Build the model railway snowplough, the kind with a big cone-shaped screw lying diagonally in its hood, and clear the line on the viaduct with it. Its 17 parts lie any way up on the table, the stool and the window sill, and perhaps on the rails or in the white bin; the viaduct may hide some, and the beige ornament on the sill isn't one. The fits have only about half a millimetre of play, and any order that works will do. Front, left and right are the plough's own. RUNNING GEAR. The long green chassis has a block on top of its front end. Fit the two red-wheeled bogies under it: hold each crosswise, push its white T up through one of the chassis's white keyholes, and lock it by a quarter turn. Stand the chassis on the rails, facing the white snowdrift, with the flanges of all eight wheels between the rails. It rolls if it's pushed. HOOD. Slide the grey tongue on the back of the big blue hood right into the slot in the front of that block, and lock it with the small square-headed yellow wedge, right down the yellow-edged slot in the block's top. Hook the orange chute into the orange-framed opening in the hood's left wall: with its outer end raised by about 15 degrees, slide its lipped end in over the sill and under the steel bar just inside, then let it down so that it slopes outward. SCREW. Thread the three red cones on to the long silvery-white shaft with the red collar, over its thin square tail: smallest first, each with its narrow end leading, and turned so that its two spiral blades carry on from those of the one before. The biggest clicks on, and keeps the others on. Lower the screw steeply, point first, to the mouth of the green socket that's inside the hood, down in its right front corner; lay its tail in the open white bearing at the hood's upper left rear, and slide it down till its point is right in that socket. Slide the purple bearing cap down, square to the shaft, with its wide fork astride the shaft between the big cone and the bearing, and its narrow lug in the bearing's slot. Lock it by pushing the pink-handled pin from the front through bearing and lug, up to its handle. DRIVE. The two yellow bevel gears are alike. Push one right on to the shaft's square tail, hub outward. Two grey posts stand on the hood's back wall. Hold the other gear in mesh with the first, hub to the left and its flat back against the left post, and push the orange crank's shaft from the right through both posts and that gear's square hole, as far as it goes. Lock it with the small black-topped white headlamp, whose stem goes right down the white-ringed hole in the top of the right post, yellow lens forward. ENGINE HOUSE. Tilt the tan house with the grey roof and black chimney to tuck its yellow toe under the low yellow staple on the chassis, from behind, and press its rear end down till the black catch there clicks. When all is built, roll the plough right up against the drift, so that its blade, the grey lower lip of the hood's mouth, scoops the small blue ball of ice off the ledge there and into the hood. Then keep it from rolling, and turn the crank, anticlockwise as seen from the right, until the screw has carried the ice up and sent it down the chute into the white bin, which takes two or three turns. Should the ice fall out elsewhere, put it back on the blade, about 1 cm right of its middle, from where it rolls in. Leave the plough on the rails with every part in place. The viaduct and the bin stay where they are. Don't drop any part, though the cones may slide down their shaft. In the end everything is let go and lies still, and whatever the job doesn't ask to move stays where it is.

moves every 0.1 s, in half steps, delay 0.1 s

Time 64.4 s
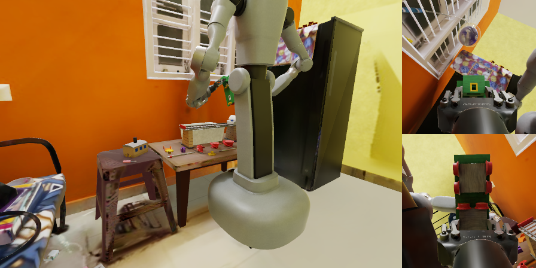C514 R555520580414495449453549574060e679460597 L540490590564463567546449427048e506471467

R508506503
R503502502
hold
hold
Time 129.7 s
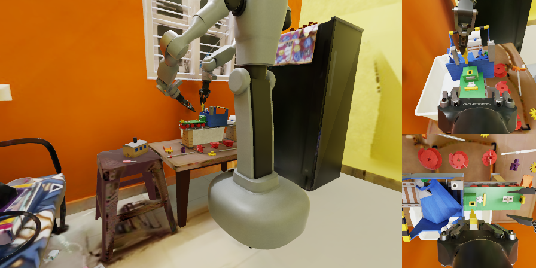C514 R501537610484596523415498447016e577422641 L486545593557564551555517418059e470456480

R497516498e515540496
R499520494e521548495
R504522491
R501518496
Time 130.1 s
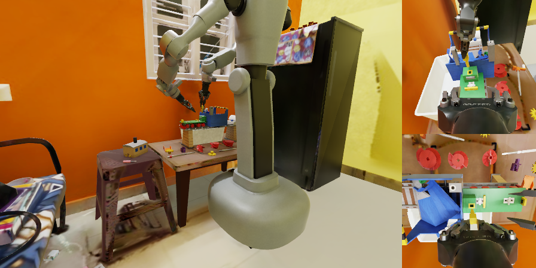C514 R500540610484596523415498447016e579429639 L486545593557564551555517418059e470456480

R498516499e515534493
R500516497e517538493
R505512493
R501504498
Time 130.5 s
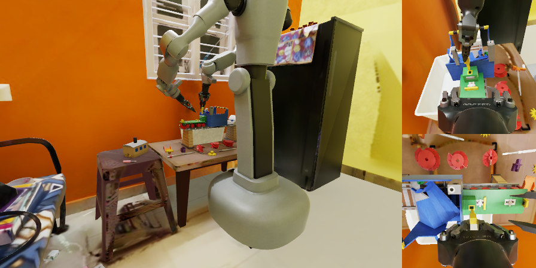C514 R500543610484596523415498447016e581434638 L486545593557564551555517418059e470456480

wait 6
R500504500
R499508502499498502490
R497512500
R502512504e516528494
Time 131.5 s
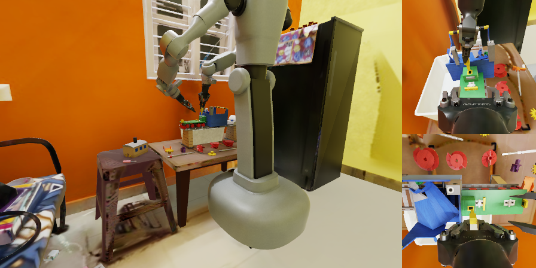C514 R500544610483596522416497447016e582435638 L486545593557564551555517418059e470456480

R503508500e513526495
R503504495
hold
hold
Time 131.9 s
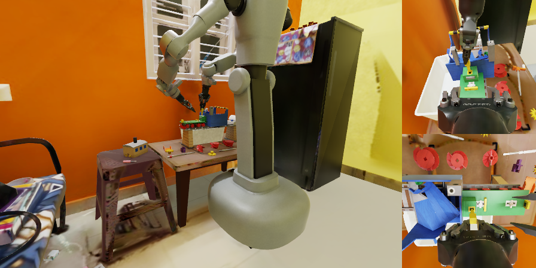C514 R500545610483596522416497446016e583438637 L486545593557564551555517418059e470456480

hold
R500504500
R500508500
R500508500
R498506499e509520494
R500504497e512522494
R503506495
